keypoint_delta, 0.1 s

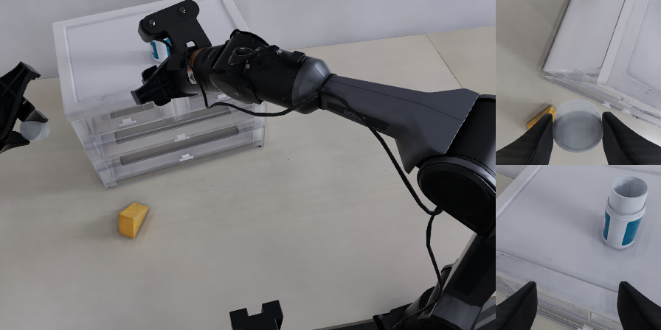R -128 455 485, -55 60 58, 76 7 65, 58. L -314 454 380, 15 85 51, 64 -47 60, 34. Camera 730, 0 82 57, 100 0 0

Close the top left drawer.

R449523450540513539547501507 L500500500478516480522484520
